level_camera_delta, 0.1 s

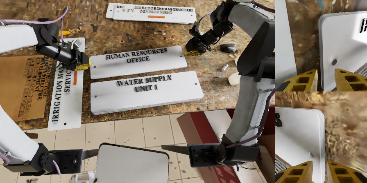R 256 527 412, -58 81 -10, 80 58 12, 17. L -223 526 333, 58 81 9, 80 -59 14, 22. Camera 554, 2 93 36, 100 -2 0

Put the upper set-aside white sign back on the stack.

R498504499500499500501 L501505499500500500499
